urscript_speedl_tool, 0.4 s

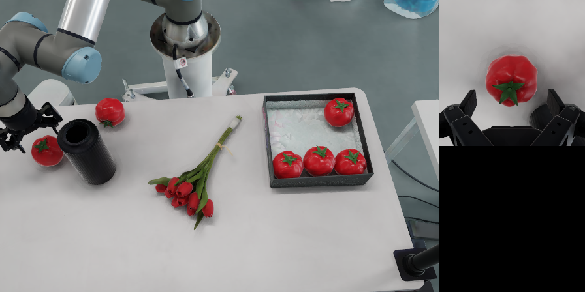R -452 884 488, 0 100 0, 80 0 60, 88. Camera 973, 1 88 47, 100 -1 0

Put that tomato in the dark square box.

speedl(in_tool([-0.001, -0.001, 0.030, 0.00, 0.00, 0.01]), a=5)
rq_move(0)
